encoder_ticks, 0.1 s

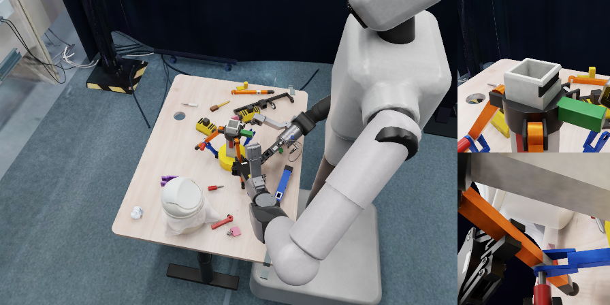R joints -24 17 -20 -75 61 11 44, 264 -18 81, 57 81 -14, 17 -28 -95, 15. L joints -38 42 108 -88 -41 -27 11, 316 -15 120, 45 -83 -33, -88 -47 -2, 12. Camera 214 696 1121, 11 -59 -80, -98 -19 0
1779,2246,1819,1198,2737,2178,2553,15,1614,2530,3274,1044,1585,1742,2176,12

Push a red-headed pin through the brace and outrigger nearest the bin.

1782,2245,1817,1201,2737,2179,2554,0,1614,2530,3274,1044,1585,1742,2176,0
